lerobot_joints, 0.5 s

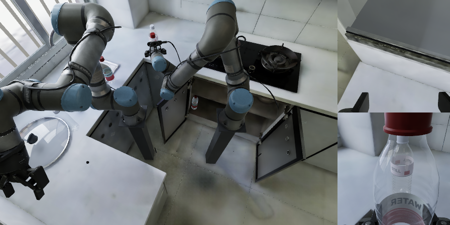R joints -7 -115 -123 8 32 46, 424 199 911, 89 22 -39, 24 -97 0, 56. L joints 90 -77 -100 -59 91 0, -530 435 1175, -57 0 -82, 0 100 0, 87. Camera -563 1 1723, 52 7 -85, 7 -100 -4
{"right_j1.pos": -7.1, "right_j2.pos": -115.0, "right_j3.pos": -123.4, "right_j4.pos": 7.7, "right_j5.pos": 32.2, "right_j6.pos": 46.4, "right_grip.pos": 64, "left_j1.pos": 90.0, "left_j2.pos": -77.0, "left_j3.pos": -100.2, "left_j4.pos": -59.1, "left_j5.pos": 90.7, "left_j6.pos": 0.0, "left_grip.pos": 99}

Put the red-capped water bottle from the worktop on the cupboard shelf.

{"right_j1.pos": 0.5, "right_j2.pos": -96.0, "right_j3.pos": -143.7, "right_j4.pos": -28.6, "right_j5.pos": 24.5, "right_j6.pos": 88.3, "right_grip.pos": 18, "left_j1.pos": 90.0, "left_j2.pos": -77.0, "left_j3.pos": -100.2, "left_j4.pos": -59.1, "left_j5.pos": 90.7, "left_j6.pos": 0.0, "left_grip.pos": 100}
